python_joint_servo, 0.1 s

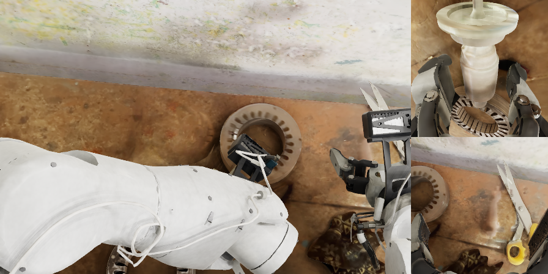R joints -90 -74 91 -126 -74 0 64, 450 -248 158, 79 12 -61, 16 -99 2, 120. L joints -16 -108 48 -80 -53 49 -31, 362 -6 33, 26 23 -94, -50 -80 -34, 58. Camera 177 -20 1003, 30 2 -95, 7 -100 0
right.servo_j([-1.575, -1.283, 1.596, -2.205, -1.290, 0.000, 1.120])
right.gripper.move(0.120)
left.servo_j([-0.275, -1.882, 0.835, -1.403, -0.920, 0.847, -0.545])
left.gripper.move(0.058)

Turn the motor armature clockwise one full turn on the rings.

left.servo_j([-0.275, -1.882, 0.836, -1.403, -0.920, 0.847, -0.545])
left.gripper.move(0.030)
